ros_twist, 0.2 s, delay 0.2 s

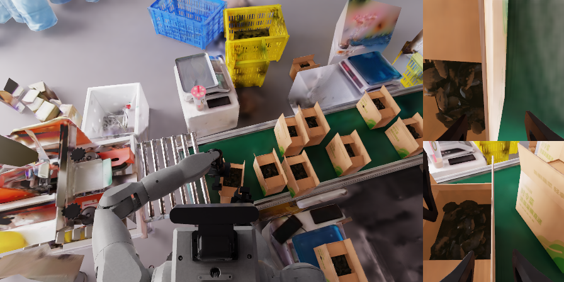R 427 -137 155, 90 -11 -43, -14 -99 -3, 35. L 507 -43 140, 0 -18 -98, 13 98 -18, 51. Camera 23 3 1418, 47 0 -88, -1 -100 -1

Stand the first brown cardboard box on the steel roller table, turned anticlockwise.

right_twist: {linear: {x: 0.000, y: 0.000, z: -0.002}, angular: {x: 0.00, y: 0.00, z: 0.00}}
right_gripper: {position: 0.031}
left_twist: {linear: {x: -0.001, y: -0.002, z: 0.001}, angular: {x: -0.01, y: 0.02, z: -0.01}}
left_gripper: {position: 0.048}
